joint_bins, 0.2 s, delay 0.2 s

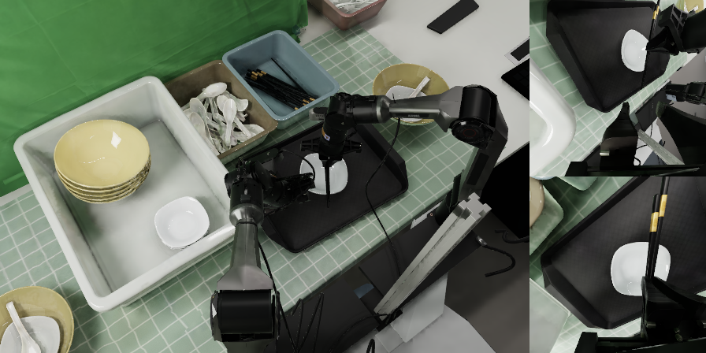R joints 36 100 -71 -5 62 75, 274 -107 91, 5 -2 -100, -58 -82 -1, 10. L joints -33 80 -59 -30 59 1, 203 52 168, 1 -53 -85, -39 -78 48, 50. Camera -155 372 1073, 42 -28 -86, -56 -83 0

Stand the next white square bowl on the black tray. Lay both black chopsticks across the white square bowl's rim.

128 128 128 128 128 128 0 128 128 128 128 128 128 126
